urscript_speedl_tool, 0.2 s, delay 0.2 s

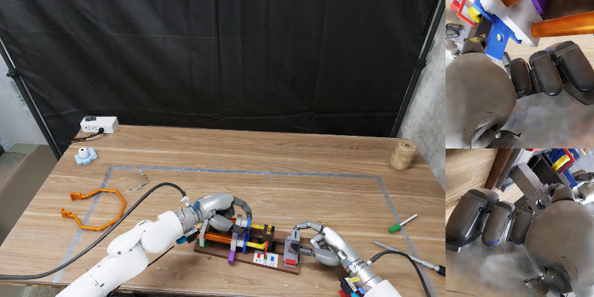R 214 759 474, -86 47 21, -24 -1 -97, 32, tips -73 -143 230, -71 -184 231, -31 -138 134, -12 -143 127, 7 -146 125. L 78 731 505, 68 71 -17, 24 0 97, 28, tips -52 152 220, -53 191 221, -18 147 127, 0 152 117, 17 159 112. Camera 836, 1 66 75, 100 -1 0

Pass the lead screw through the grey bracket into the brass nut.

speedl(in_tool([0.002, 0.012, -0.006, -0.05, -0.03, -0.01]), a=5) # right
rq_move(207) # right
set_thumb([0.000, 0.000, 0.000]) # right
set_index([0.000, 0.000, 0.000]) # right
set_middle([0.000, 0.000, 0.000]) # right
set_ring([0.000, 0.000, 0.000]) # right
set_little([0.000, 0.000, 0.000]) # right
speedl(in_tool([-0.007, -0.027, 0.008, -0.06, 0.00, -0.07]), a=5) # left
rq_move(214) # left
set_thumb([0.000, 0.000, 0.000]) # left
set_index([0.000, 0.000, 0.000]) # left
set_middle([0.000, 0.000, 0.000]) # left
set_ring([0.000, 0.000, 0.000]) # left
set_little([0.000, 0.000, 0.000]) # left
